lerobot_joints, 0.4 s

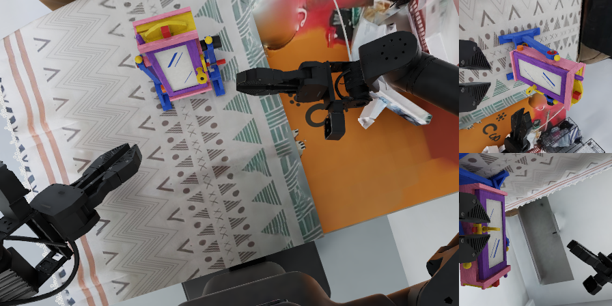R joints -61 -67 98 -85 30 -49 -38, 403 -133 158, 31 95 0, 30 -10 95, 17. L joints -95 97 -88 -151 140 31 31, 321 114 260, 42 -59 -69, -37 -80 47, 18. Camera 271 -55 808, -1 -1 -100, -31 -95 1
{"right_j1.pos": -61.2, "right_j2.pos": -67.4, "right_j3.pos": 98.4, "right_j4.pos": -85.1, "right_j5.pos": 30.1, "right_j6.pos": -49.4, "right_j7.pos": -37.5, "right_grip.pos": 16, "left_j1.pos": -94.5, "left_j2.pos": 97.2, "left_j3.pos": -88.4, "left_j4.pos": -150.5, "left_j5.pos": 139.7, "left_j6.pos": 31.4, "left_j7.pos": 31.3, "left_grip.pos": 16}

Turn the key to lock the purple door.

{"done": true}
